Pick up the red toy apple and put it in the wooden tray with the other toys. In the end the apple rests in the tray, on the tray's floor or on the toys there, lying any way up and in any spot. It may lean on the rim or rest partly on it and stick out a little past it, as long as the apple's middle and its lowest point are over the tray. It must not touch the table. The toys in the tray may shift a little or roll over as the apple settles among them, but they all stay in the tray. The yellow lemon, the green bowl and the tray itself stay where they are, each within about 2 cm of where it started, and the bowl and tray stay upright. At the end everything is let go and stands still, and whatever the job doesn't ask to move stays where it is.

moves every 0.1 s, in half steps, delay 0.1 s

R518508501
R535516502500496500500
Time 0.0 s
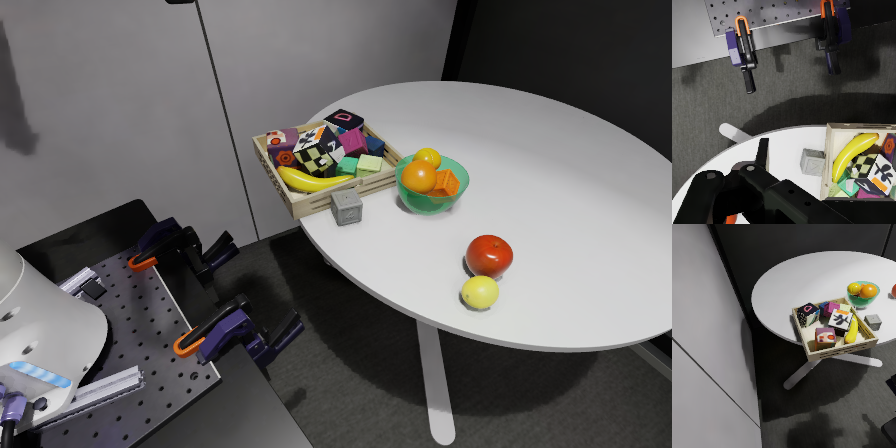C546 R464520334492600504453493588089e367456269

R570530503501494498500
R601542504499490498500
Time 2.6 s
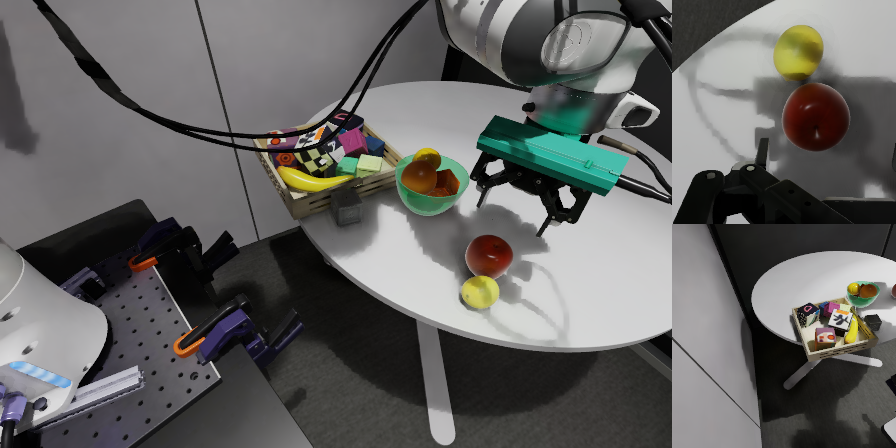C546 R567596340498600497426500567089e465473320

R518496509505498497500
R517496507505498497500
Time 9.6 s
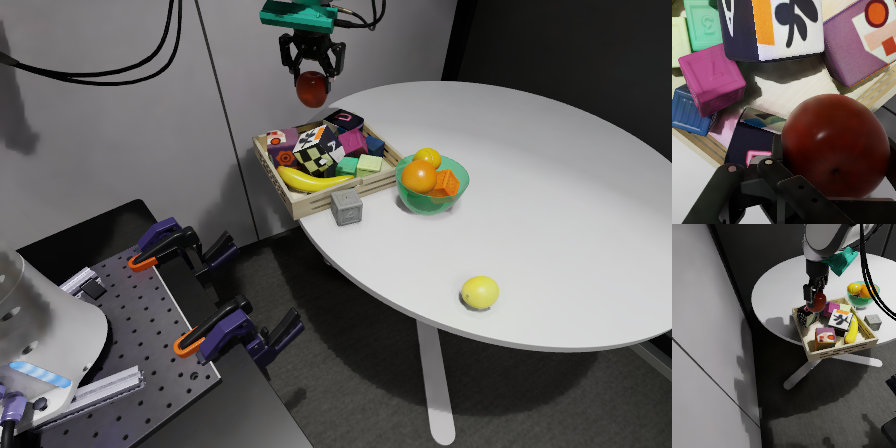C546 R487586437497600502406496533072e436465343

R507502498495502494490
R505502497495502494490
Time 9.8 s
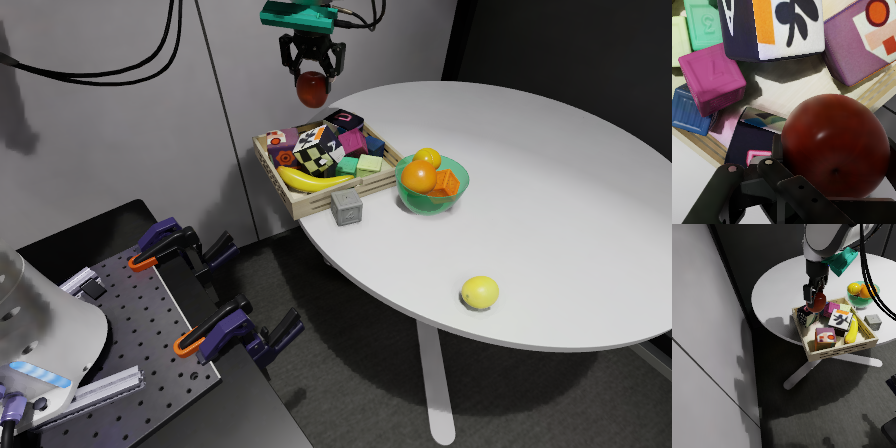C546 R487585437497600502406497533072e436465343

R505502497495502494490
R505502497495502494490
R505502497495502494490
R506502495495502494490
R503502497495502494490
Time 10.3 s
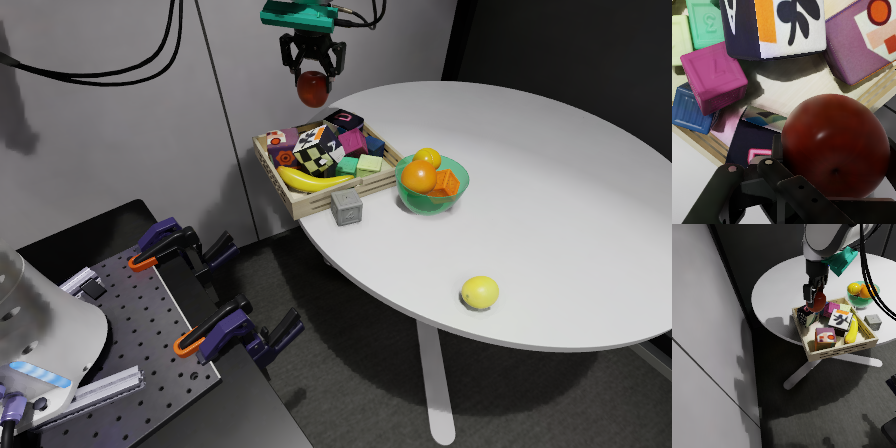C546 R487585437498600501406498533072e436465343

R501502496
hold
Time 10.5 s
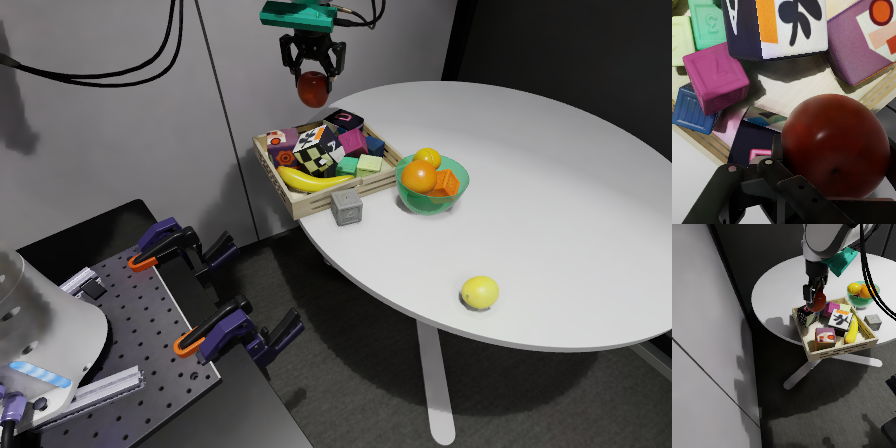C546 R487586437499600501406498534072e436465344

R503500497
R503500497
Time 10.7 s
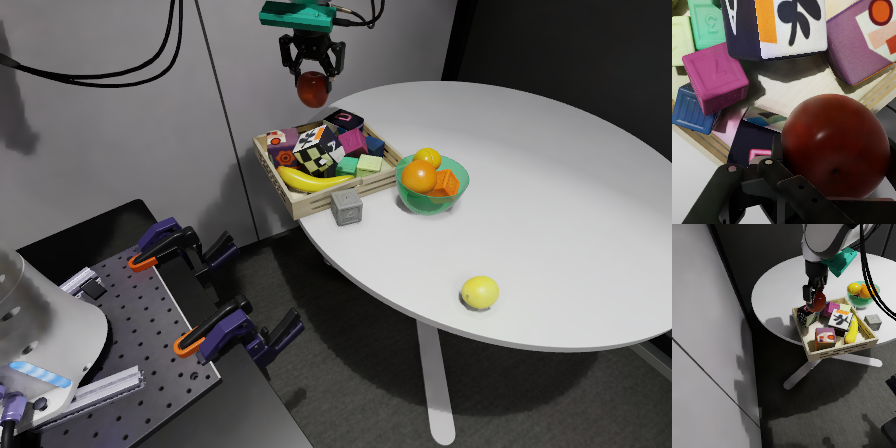C546 R487585437499600501406499534072e436465344

R503500497
R503502497
R504502495
R501502496
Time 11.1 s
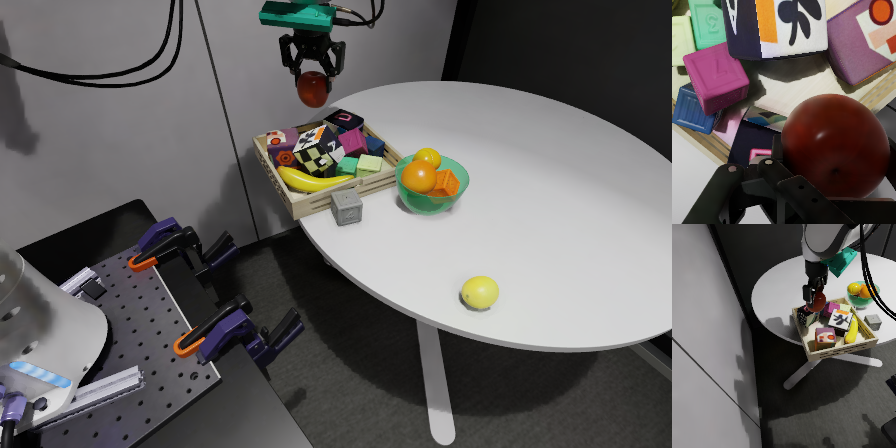C546 R487586437499600501406499534072e436465344

R503500497
R503500497
R503500497
R503500497
R501500496
R501500496
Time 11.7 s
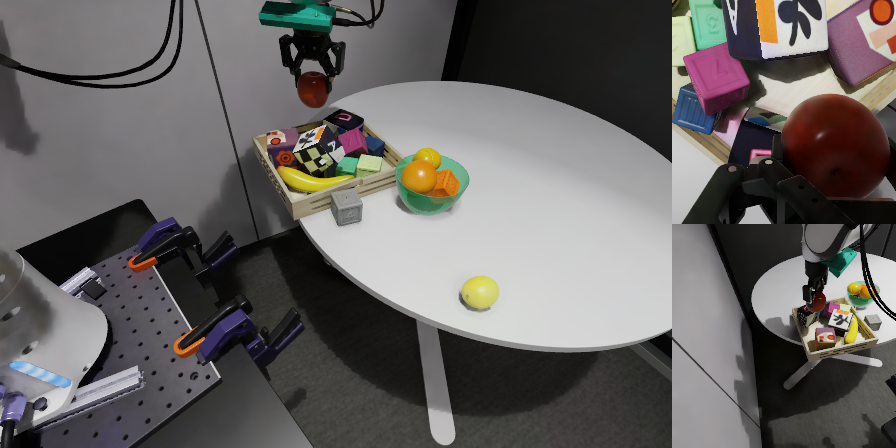C546 R487586437499600501406499534072e436465344

R501500496
R501500496
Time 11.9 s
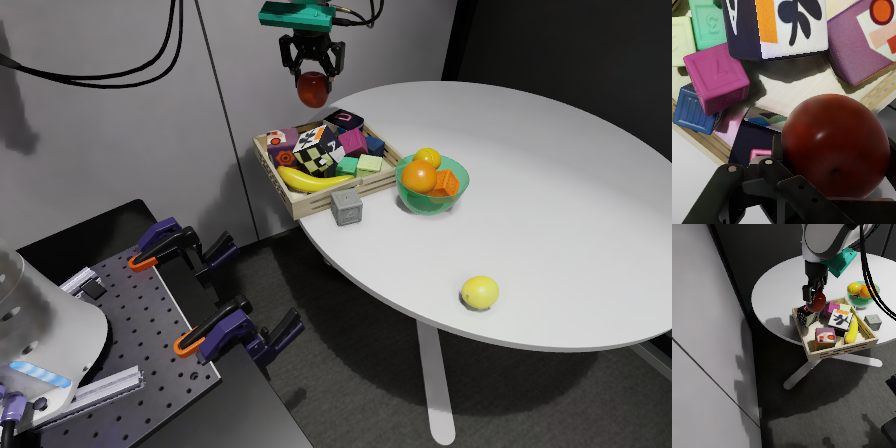C546 R487586437500600500406500534072e435465344

R504500495
R501500496
hold
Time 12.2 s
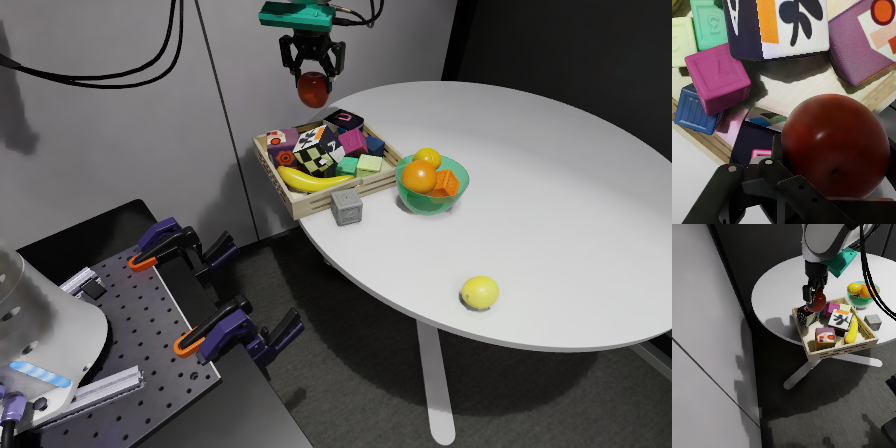C546 R488586437500600500406500534072e435465344

R498514499
R496530501
R496556501
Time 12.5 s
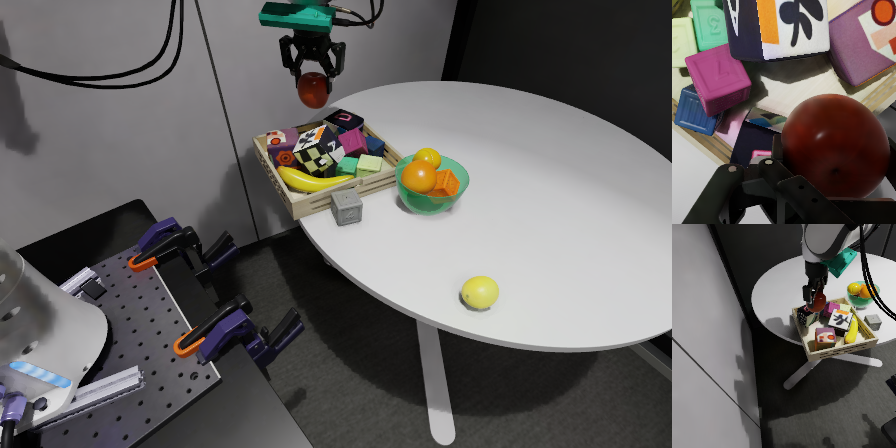C546 R487587437500600500406500534072e436466344

R497578503
R501592504
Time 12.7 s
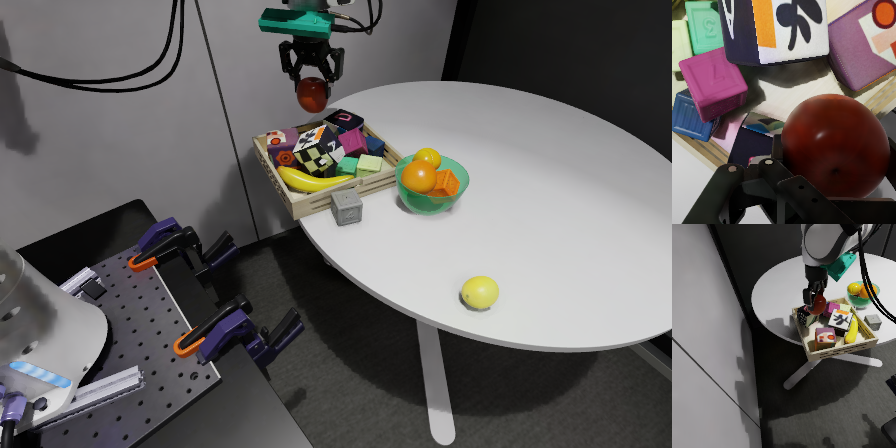C546 R487591437499600499406500534072e436468346

R503598505
R503598505
